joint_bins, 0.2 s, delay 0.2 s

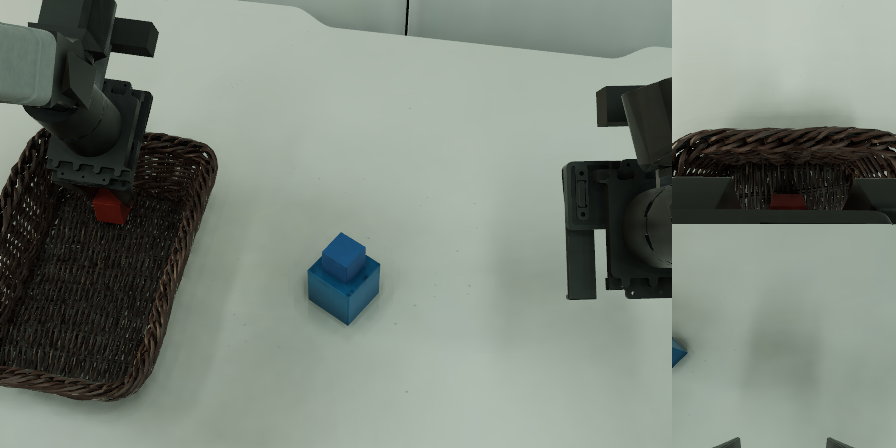R joints 25 74 50 -32 9 13, 275 -192 166, 57 10 -82, 16 -99 -1, 74. L joints -2 114 67 -18 1 1, 403 284 48, 43 -3 -90, -7 -100 1, 25. Camera -220 -23 860, 60 8 -79, 13 -99 0

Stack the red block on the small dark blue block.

128 128 128 128 128 128 254 122 121 142 105 130 132 0
